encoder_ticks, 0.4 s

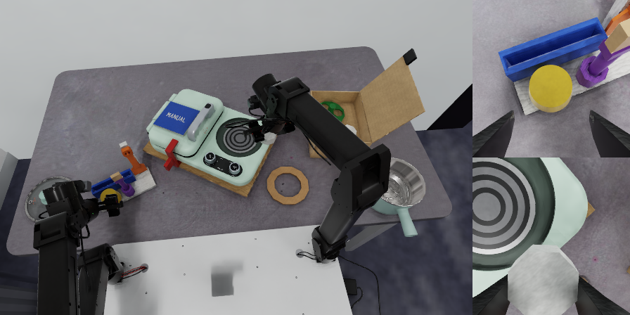R joints 23 94 87 -68 3 8, 326 -176 158, 22 5 -97, 24 -97 1, 49. L joints 17 31 27 -50 8 11, 182 331 93, 57 3 -82, 4 -100 0, 65. Camera -146 -44 865, 50 -3 -87, -9 -100 -1
2312,3121,3033,1274,2080,2144,49,2241,2395,2356,1477,2139,2171,65

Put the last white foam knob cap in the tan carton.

2168,3095,3004,1287,2035,1985,38,2241,2395,2356,1477,2139,2171,66
